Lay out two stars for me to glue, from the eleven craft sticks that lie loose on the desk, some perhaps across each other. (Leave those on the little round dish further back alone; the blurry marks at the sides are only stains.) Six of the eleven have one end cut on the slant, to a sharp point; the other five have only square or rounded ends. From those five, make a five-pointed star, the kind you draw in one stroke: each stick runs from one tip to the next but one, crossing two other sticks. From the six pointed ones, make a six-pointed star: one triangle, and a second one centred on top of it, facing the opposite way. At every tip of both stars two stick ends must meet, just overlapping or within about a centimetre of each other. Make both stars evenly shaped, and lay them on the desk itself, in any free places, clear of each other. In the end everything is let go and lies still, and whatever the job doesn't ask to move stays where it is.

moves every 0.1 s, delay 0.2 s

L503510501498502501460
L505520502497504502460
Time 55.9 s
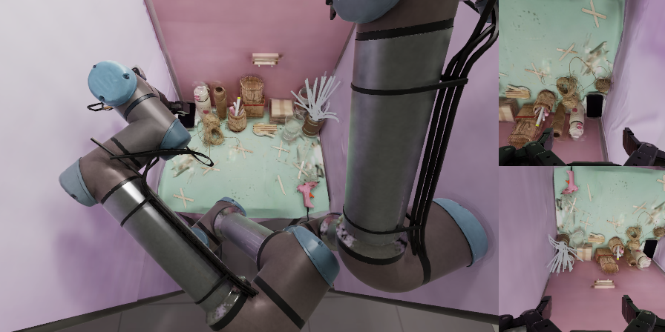C564 R556570374498588548400499498088 L443642367498586551400499498088

L512545505493509505460
L518567508489514507490
L523584510486518508460
L527595511484520509460
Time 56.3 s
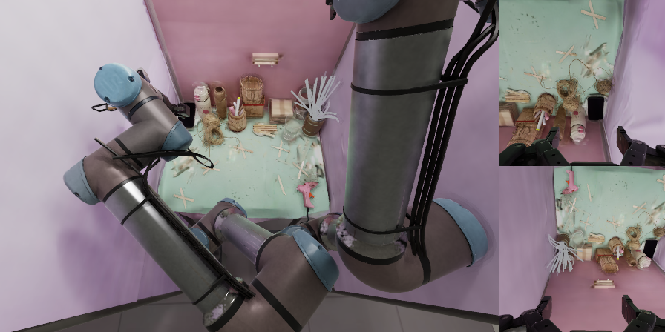C564 R556570374498588548400499498088 L444646367498587548400497501068

L529601511484522508470
L530604511483523508470
L530605511483523507481
L530606511483524507494
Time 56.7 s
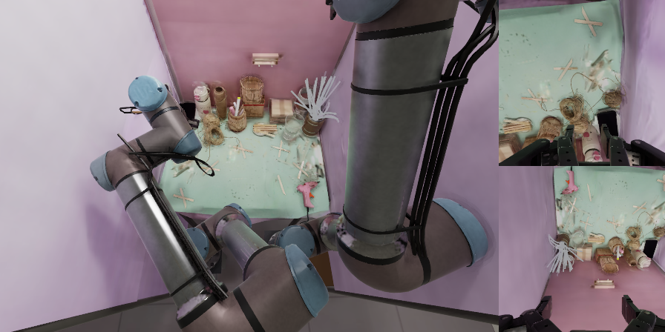C564 R556570374498588548400499498088 L450668370499593538402491518030

L530606511483524506500
L530606511483524505500
L530606510483524504500
L530606510483524503500
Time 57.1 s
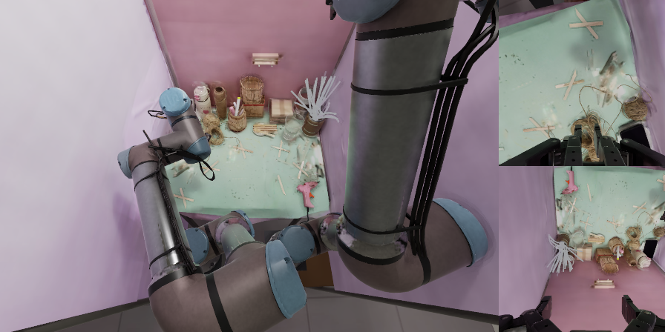C564 R556570374498588548400499498088 L457693373499597524408490538018

L530602510484524503500
L529599509484523502500
L524582507487519501500
L519566505490516501500
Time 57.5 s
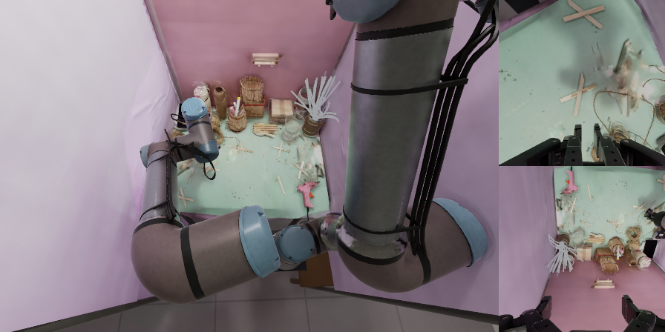C564 R556570374498588548400499498088 L464718376500599510418494556018

L513544503493510500500
L508526502496506500500
L504514501498503500500
L502507501
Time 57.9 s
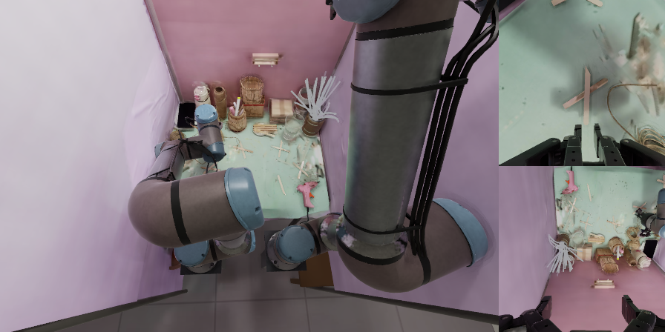C564 R556570374498588548400499498088 L468734378500600501426499567018

L501503501
hold
hold
hold
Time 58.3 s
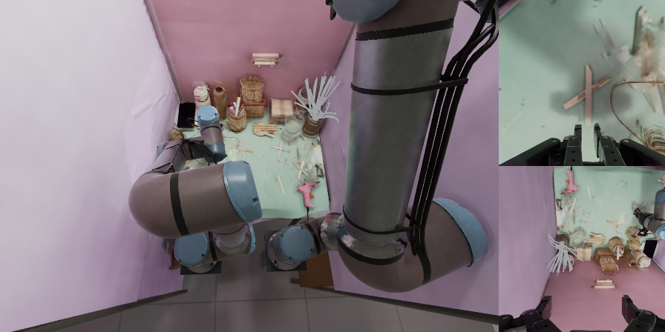C564 R556570374498588548400499498088 L469737378500600500427500569018

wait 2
L496509497
L492519494
L489528491
L487533490
L490530491
